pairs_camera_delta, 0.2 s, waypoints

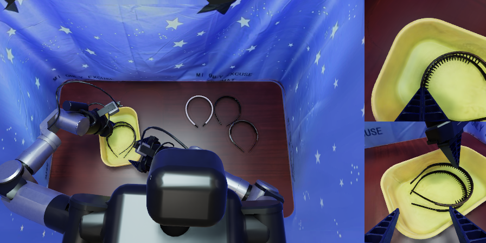R -193 119 1301, -83 -11 55, 32 -90 30, 79. L -287 11 1362, 38 2 92, 55 80 -24, 3. Camera 1339, 0 -32 -95

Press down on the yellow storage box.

R: position x=+3 y=+3 z=+5 rotation rx=-0.5 ry=+1.2 rz=+0.3 grip=-1 | L: position x=-1 y=+4 z=+9 rotation rx=-0.2 ry=-0.1 rz=-0.1 grip=-3
